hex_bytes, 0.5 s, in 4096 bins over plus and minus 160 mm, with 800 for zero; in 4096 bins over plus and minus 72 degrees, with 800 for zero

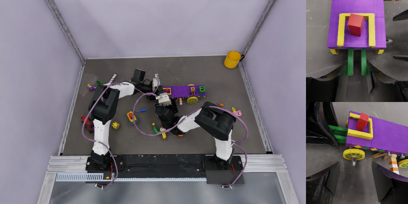R 49 903 494, 0 28 96, 96 -26 8, 62. L 2 922 565, 87 49 5, 6 0 -100, 31. Camera 954, -4 87 49, 100 4 0

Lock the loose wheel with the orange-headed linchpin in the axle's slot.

943A1271B7DD70786F4EC800800800800800800FFF
